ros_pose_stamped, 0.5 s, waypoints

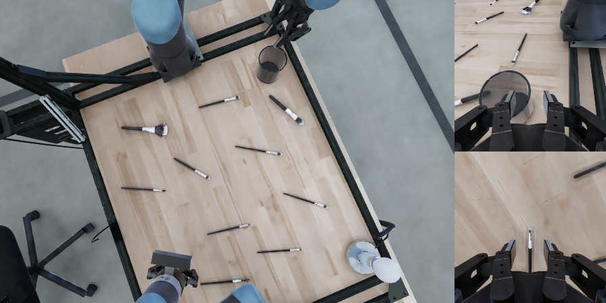R -214 -164 50, 0 0 -100, 85 -52 -1, 38. L 297 356 127, -68 -20 -70, -18 98 -11, 38. Camera 11 12 804, 4 12 -99, 93 -37 0
right_pose: {position: {x: -0.2143, y: -0.1635, z: 0.0504}, orientation: {x: -0.872, y: -0.490, z: 0.001, w: 0.003}}
right_gripper: {position: 0.0377}
left_pose: {position: {x: 0.2971, y: 0.3555, z: 0.1269}, orientation: {x: 0.061, y: -0.920, z: 0.086, w: 0.378}}
left_gripper: {position: 0.0378}

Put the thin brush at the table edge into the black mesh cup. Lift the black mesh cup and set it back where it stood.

right_pose: {position: {x: -0.2142, y: -0.1640, z: 0.0232}, orientation: {x: -0.871, y: -0.490, z: 0.001, w: 0.002}}
right_gripper: {position: 0.0379}
left_pose: {position: {x: 0.2705, y: 0.3459, z: 0.0978}, orientation: {x: 0.059, y: -0.921, z: 0.086, w: 0.375}}
left_gripper: {position: 0.0382}
